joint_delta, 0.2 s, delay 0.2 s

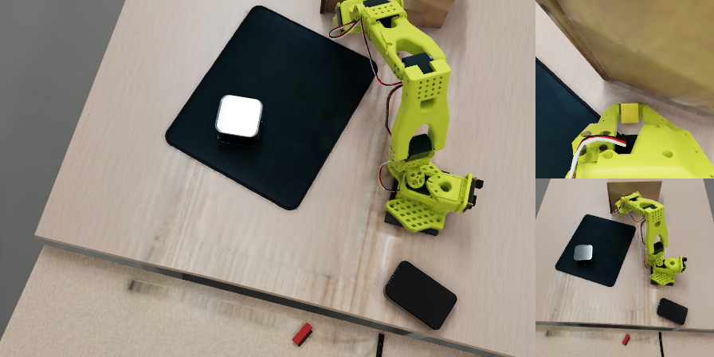R joints 59 22 3 35 88, 159 -253 29, 24 -42 -87, -89 -45 -3, 17. Camera 130 296 825, 9 -30 -95, -96 -27 0

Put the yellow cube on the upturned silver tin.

R332371584547521486
